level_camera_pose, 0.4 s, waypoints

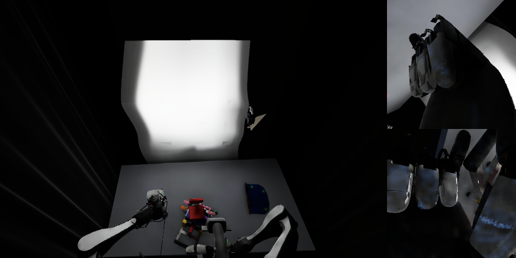R -41 1116 224, -91 0 40, 0 -100 0, 34, tips 30 105 76, 33 45 81, 25 75 10, 40 75 -2, 55 74 -17. L -200 1078 423, 54 84 -3, -36 26 90, 83, tips 29 -130 72, 32 -20 77, 16 -73 11, 31 -72 -3, 44 -72 -18. Camera 1193, -1 71 71, 100 2 0
R490779306409500540500400500034t500500500i500500500m500500500r500500500l500500500 L450770356554584497464526590083t500500500i500500500m500500500r500500500l500500500

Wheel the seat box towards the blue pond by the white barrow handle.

R490779309409500541500400500032 L450770356554584497464526590089i500499500
